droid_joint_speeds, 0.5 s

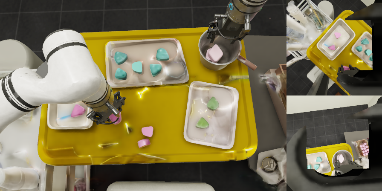R joints 82 92 -117 -29 -109 -87 208, 478 -160 104, 10 1 -99, -8 -100 -2, 44. L joints -57 -97 115 93 117 106 -290, 298 120 64, 0 0 -100, 70 -71 0, 32. Camera 164 4 700, 27 6 -96, 0 -100 -6

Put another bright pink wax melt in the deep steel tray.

[0.00, 0.00, 0.00, 0.00, 0.00, 0.00, 0.00, 0.29, 0.12, 0.24, -0.10, -0.30, -0.04, -0.13, 0.41, 1.00]
